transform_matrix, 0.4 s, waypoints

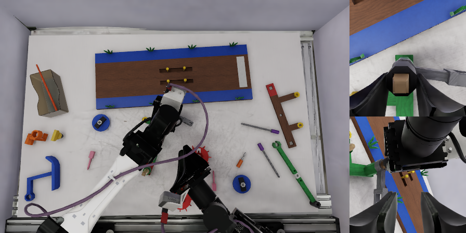R 289 -36 204, 77 61 -18, 46 -34 82, 27. L 428 7 102, 67 -26 -69, -36 -93 1, 26. Camera 310 -6 841, 13 -1 -99, 0 -100 1
right matrix: -0.445 0.457 0.770 0.289 0.715 -0.337 0.613 -0.036 0.540 0.823 -0.177 0.204; gripper: 0.027
left matrix: 0.651 -0.355 0.671 0.428 -0.243 -0.935 -0.259 0.007 0.719 0.006 -0.694 0.102; gripper: 0.026

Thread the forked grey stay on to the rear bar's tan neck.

right gripper: 0.028
left matrix: 0.654 -0.355 0.668 0.429 -0.245 -0.935 -0.257 0.007 0.716 0.005 -0.699 0.086; gripper: 0.025
